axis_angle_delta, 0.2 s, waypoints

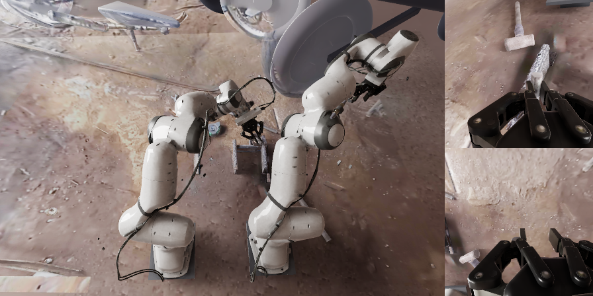R 563 -668 344, 0 1 -100, -3 -100 -1, 46. L 467 -210 134, -61 -49 -62, -38 87 -32, 17. Camera -164 11 1269, 46 -2 -89, -4 -100 1

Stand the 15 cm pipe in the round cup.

right position: 0.0 0.0 0.0; rotation: -0.32 0.62 -0.71 0.1
left position: 0.0 0.0 0.0; rotation: 0.13 -0.63 -0.76 0.5; gripper: 0.0
